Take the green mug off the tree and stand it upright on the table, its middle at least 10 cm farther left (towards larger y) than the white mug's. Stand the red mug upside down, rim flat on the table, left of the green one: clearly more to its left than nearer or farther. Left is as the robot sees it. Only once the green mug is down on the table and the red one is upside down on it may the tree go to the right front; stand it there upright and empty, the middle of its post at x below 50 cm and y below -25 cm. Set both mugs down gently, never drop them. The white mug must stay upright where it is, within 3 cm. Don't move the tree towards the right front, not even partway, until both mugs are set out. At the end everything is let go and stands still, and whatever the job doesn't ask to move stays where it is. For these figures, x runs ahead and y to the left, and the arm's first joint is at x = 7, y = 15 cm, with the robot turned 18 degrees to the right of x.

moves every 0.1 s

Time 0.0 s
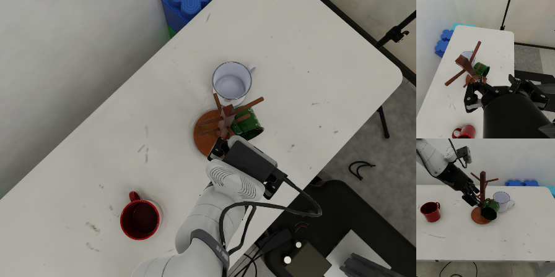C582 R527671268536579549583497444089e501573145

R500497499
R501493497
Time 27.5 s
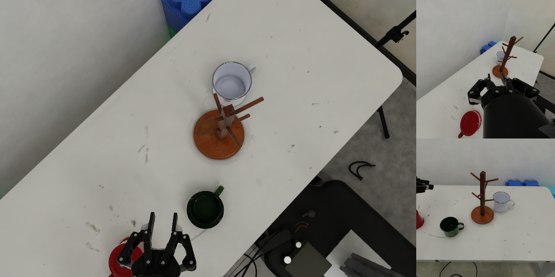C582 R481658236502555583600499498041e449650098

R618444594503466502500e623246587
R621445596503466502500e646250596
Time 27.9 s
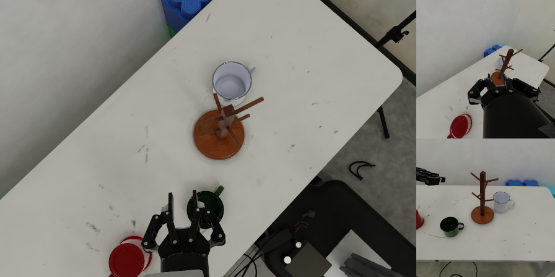C582 R490649245492556583599499510041e456624104

R612461585503470503500e666309602
R601470575503474503500e651339593
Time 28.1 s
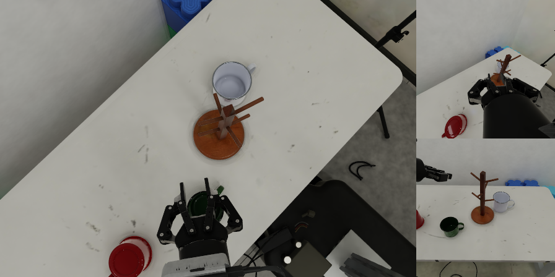C582 R496644251484556581598499520041e466606110

R590478565503479503500e635368582
R579486554503483502500e617396570
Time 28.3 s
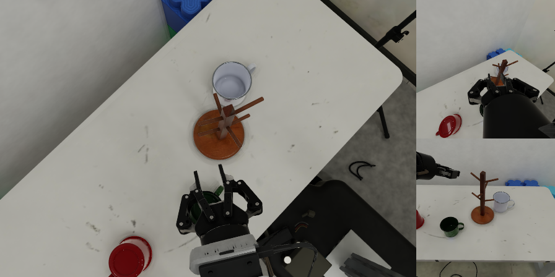C582 R501642255480556581597499525041e473596115

R565492543503488502500e596422557
R550497532502492502500e574446543
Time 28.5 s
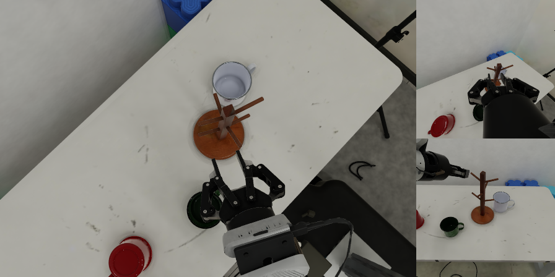C582 R509640261474555580595499532041e485585122

R534500521501495502500e550466528
R516500509e524486513
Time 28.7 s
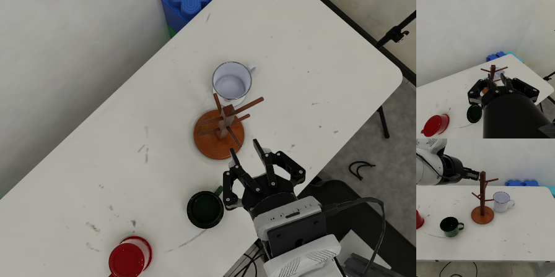C582 R517640266470554579593500535041e496577129

R504498501
R501498500
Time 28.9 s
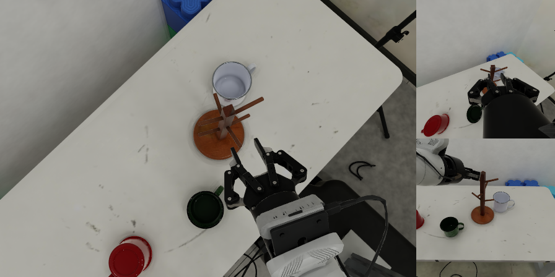C582 R517640266470554579593500536041e497577130

R502498500
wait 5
R498503505
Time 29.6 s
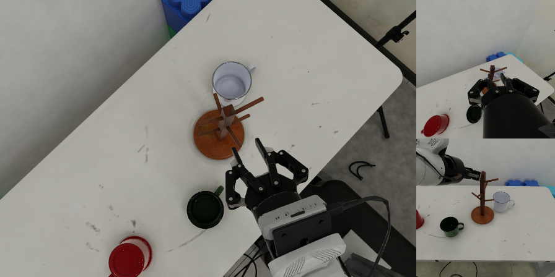C582 R517639267470553579593500536041e497577130

R496507510
R492517520
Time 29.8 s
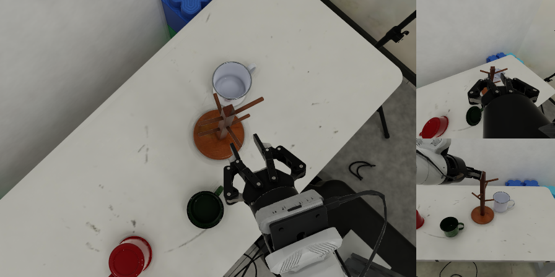C582 R517640268470553579593500536041e497576131

R489523528
R488528532
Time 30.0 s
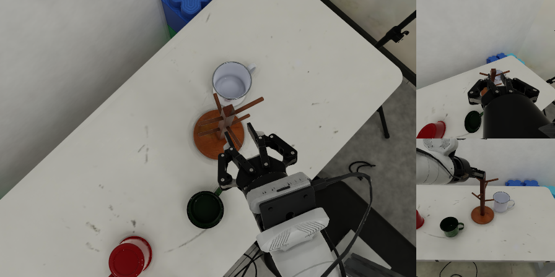C582 R514644276470552580593500536041e496576138

R488528532
R491524526
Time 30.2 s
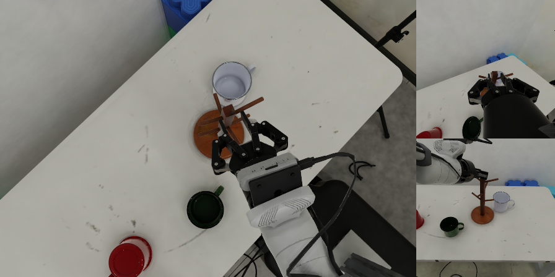C582 R511649282470553579593500536041e496576144

R493519520
R496512512
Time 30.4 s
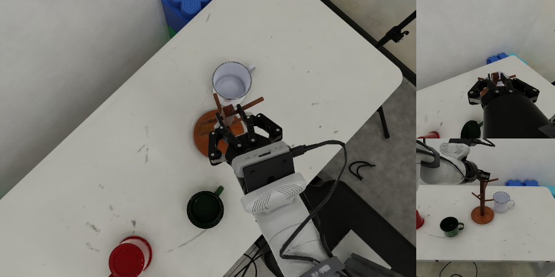C582 R510652285470553579593500536041e495576148

R497508507e503499507
R499504503e504498502
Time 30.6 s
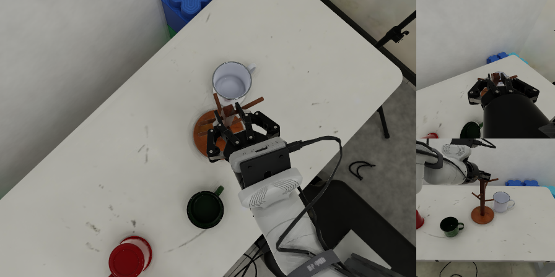C582 R510653286470553579593500536041e496576149

hold
hold
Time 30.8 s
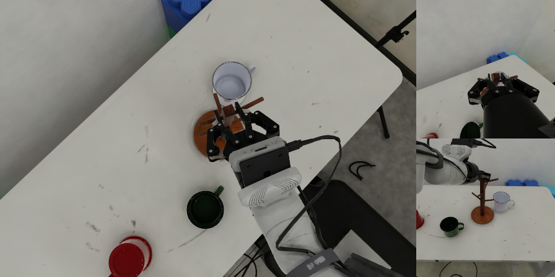C582 R510653286470553579593500536041e496576149

hold
hold
R500500500500500500460
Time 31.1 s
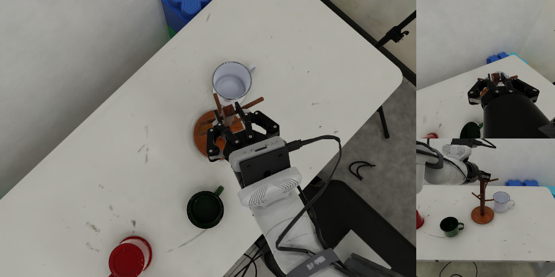C582 R510653286470553579593500536035e496576149

R500500500500500500460
R500500500500500500472
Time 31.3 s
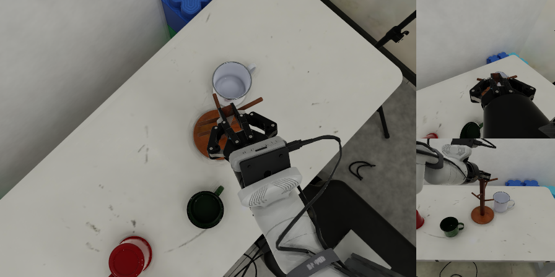C582 R510653286470553579593500536022e496576149

R500500500500500500478
R500500500500500500478
R500500500500500500478
R500498500
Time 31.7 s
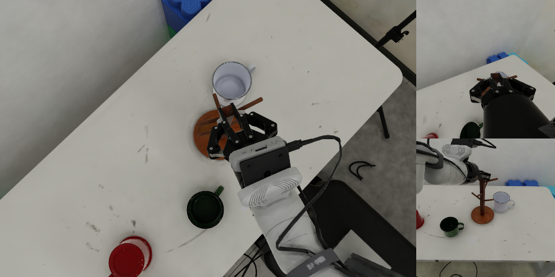C582 R510653286470553579593500536022e496576149

R500496499
R507491496
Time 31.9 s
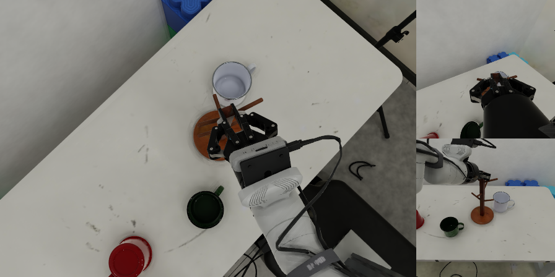C582 R510653286470554579593500536022e496576149

R513487493501501500490
R527485492501503501490
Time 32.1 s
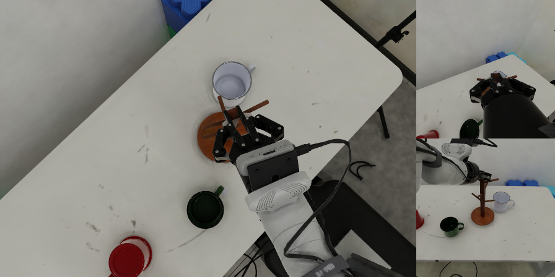C582 R514651284471554579594500535022e498575147

R536487490501504501490
R547489497501505501490
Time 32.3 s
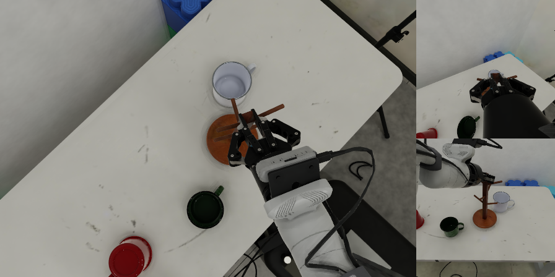C582 R522649282473554580595500532022e502573147

R552491503501505500490
R555493514501505500490
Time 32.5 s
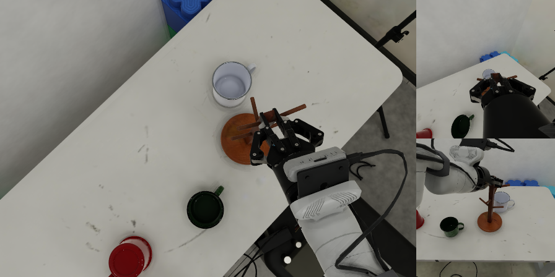C582 R529649283475554580595500530022e506572148

R554494521501505501490e541489520
R552496528500505501490e542491526
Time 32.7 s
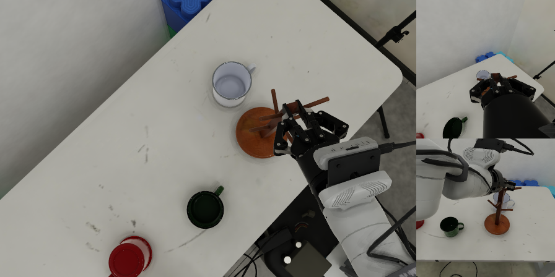C582 R540648287478553582596500526022e514570152

R550497530500504500490
R549497533501503500490
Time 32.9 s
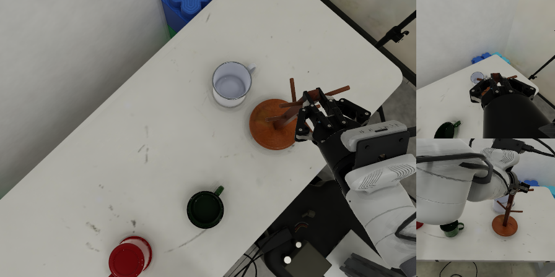C582 R552647294480553582597500523022e523568159

R549499534500504500490
R545501532500503500490
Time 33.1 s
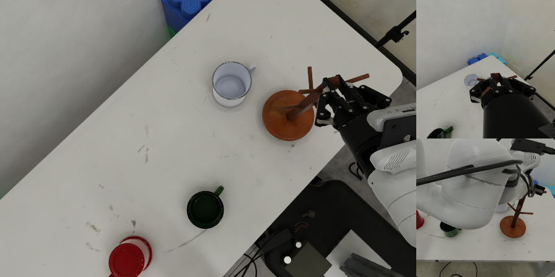C582 R560647299482553583598501521022e528568165

R540503530500502500490
R531509522
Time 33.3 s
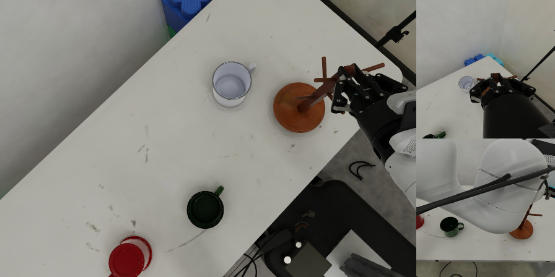C582 R568648305483553583598501520022e535569171

R523512517
R513511510
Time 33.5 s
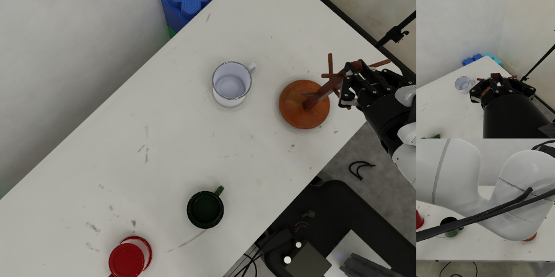C582 R573651309483554583598501520022e540570175

R507510506
R502506503
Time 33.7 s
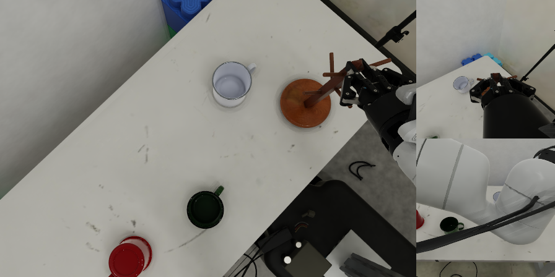C582 R574653310483553583598501520022e541571177

R501504501
hold
